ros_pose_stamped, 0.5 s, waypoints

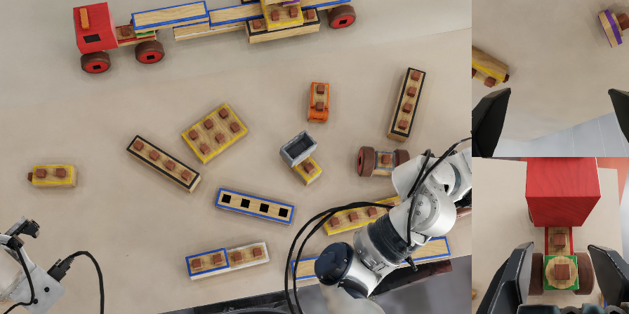R 273 -364 96, 12 -69 -71, -98 -19 1, 47. L 234 328 112, 31 24 -92, -66 75 -3, 80. Camera 70 17 929, 31 -3 -95, -10 -100 0
right_pose: {position: {x: 0.2727, y: -0.3638, z: 0.0959}, orientation: {x: 0.716, y: -0.587, z: 0.288, w: 0.245}}
right_gripper: {position: 0.0466}
left_pose: {position: {x: 0.2339, y: 0.3281, z: 0.1116}, orientation: {x: -0.347, y: 0.916, z: 0.057, w: 0.191}}
left_gripper: {position: 0.0796}

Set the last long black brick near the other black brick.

right_pose: {position: {x: 0.3761, y: -0.3382, z: 0.0962}, orientation: {x: 0.831, y: -0.370, z: 0.383, w: 0.163}}
right_gripper: {position: 0.0557}
left_pose: {position: {x: 0.2337, y: 0.3281, z: 0.1114}, orientation: {x: -0.348, y: 0.916, z: 0.058, w: 0.191}}
